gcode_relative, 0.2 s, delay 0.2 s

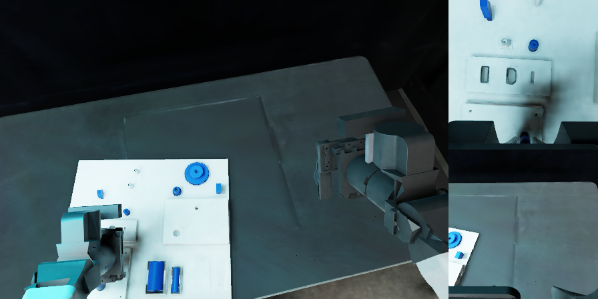R 335 -253 218, 72 0 -69, -1 -100 -1, 73. L 291 209 33, 37 -6 -93, -15 -99 0, 20. Camera 145 9 794, 44 -11 -89, -22 -98 1

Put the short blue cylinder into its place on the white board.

T2 G91 G1 X8.3 Y-1.8 Z20.2 A-0.4 B-2.6 C0.0 S21.4
